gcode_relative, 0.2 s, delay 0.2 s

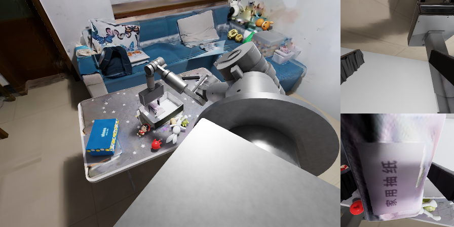R 604 -592 113, 0 0 -100, -17 -99 0, 81. L 542 450 161, -73 0 -68, 0 -100 0, 96. Base. Head -52 48. Camera 40 -49 918, 41 -53 -75, -80 -60 -1

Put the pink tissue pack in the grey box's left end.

T1 G91 G1 X0.5 Y-0.3 Z-10.8 A0.0 B0.0 C0.0 S39.5
